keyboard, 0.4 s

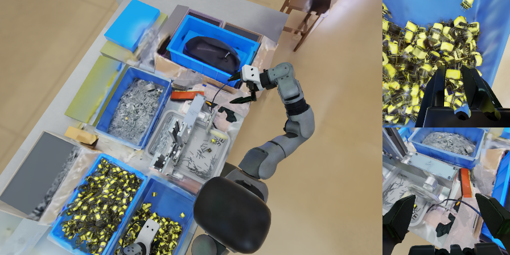R 146 590 302, -81 59 -3, -2 3 100, 82. L -129 750 -223, 32 95 1, 87 -29 -40, 21. Camera 853, 0 96 27, 100 0 0

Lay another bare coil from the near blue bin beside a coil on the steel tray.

L> a1 x6
